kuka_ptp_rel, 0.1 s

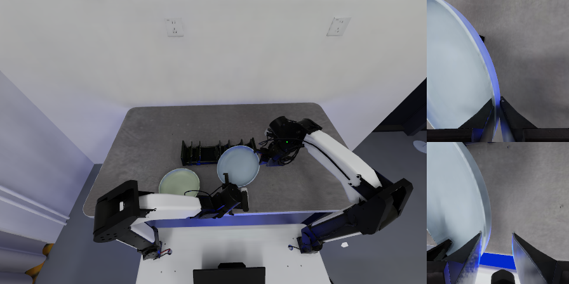R joints 24 85 81 -72 -13 28, 266 -150 191, 11 30 -95, -7 -95 -31, 27. L joints -71 87 41 6 -32 40, 207 -29 111, 69 -44 -57, -67 -9 -74, 4. Camera -114 59 799, 64 -1 -77, -3 -100 -2

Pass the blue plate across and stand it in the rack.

R: PTP_REL {A1 -1.95, A2 -1.99, A3 -0.34, A4 -1.89, A5 -0.40, A6 -2.06}
R: GRIP(30.8)
L: PTP_REL {A1 5.14, A2 -4.62, A3 -1.29, A4 -0.39, A5 6.39, A6 -1.99}
L: GRIP(0.0)
